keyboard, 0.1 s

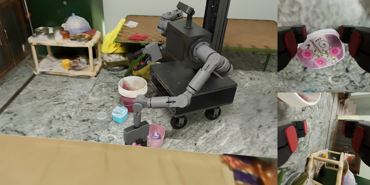R -60 1058 2012, -87 36 -32, -35 -93 -11, 106. L -24 1379 1213, -4 100 3, -88 -2 -48, 106. Camera 1402, 0 56 83, 100 0 0

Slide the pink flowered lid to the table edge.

L> a4 r1 w5 x1
